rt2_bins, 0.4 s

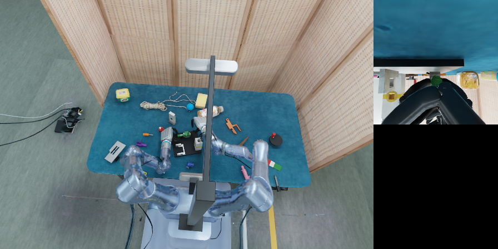R 460 22 94, -18 68 -71, 96 27 1, 21, tips -29 100 108, -51 117 133, -52 87 95, -55 85 65, -70 83 53. L 436 112 27, 30 -83 -47, 94 33 1, 16, tips 19 102 110, 43 112 135, 38 76 82, 48 74 63, 62 70 51. Camera -155 32 1297, 47 2 -88, 8 -100 2

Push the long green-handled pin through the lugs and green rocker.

0 128 128 128 128 128 128 181 128 128 128 128 128 128 128 128 128 128 128 128 128 128 128 128 128 128 128 128 128 184 129 128 129 128 130 129 128 128 128 128 128 128 128 128 128
